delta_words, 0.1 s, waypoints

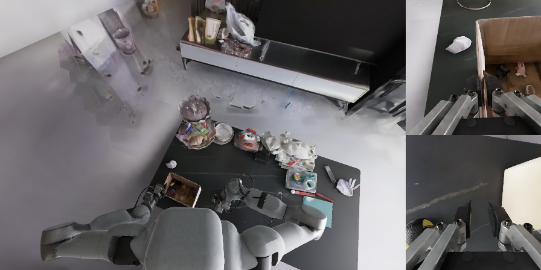R 60 1265 117, -33 94 -9, -89 -28 35, 25. L -267 1273 244, 25 70 66, 93 0 -36, 5. Camera 1403, -1 90 43, 100 1 0

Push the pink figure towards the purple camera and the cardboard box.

R right 0 tipaway 0 open 1 L left 1 down 1 near 4 tipnear 1 open 40
